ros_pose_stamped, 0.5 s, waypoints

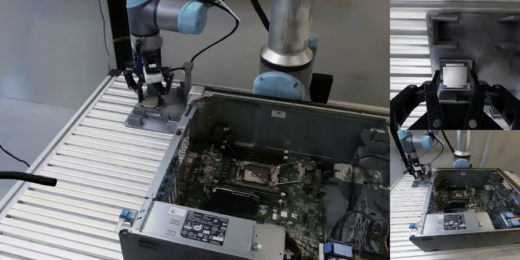R 376 86 24, 1 0 -100, -100 0 -1, 55. Camera 39 921 639, 18 -75 -63, -97 -24 0
pose: {position: {x: 0.3758, y: 0.0861, z: 0.0240}, orientation: {x: -0.707, y: 0.708, z: -0.002, w: 0.002}}
gripper: {position: 0.0551}

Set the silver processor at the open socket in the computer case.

pose: {position: {x: 0.3754, y: 0.0858, z: 0.0132}, orientation: {x: -0.707, y: 0.707, z: -0.002, w: 0.002}}
gripper: {position: 0.0546}
